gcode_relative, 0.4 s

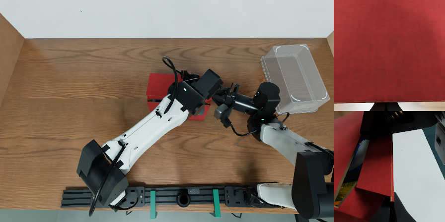R 349 -88 199, 43 89 -12, 29 -2 96, 3. L 315 -8 184, 42 -3 -91, -7 -100 0, 0. Camera 32 53 820, 37 2 -93, 0 -100 -2

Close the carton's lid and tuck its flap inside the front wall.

T1 G91 G1 X-1.1 Y-0.1 Z-9.9 A-0.3 B-3.6 C0.1 S0.0
T2 G91 G1 X-0.8 Y-0.1 Z0.4 A0.1 B0.1 C-0.3 S0.0
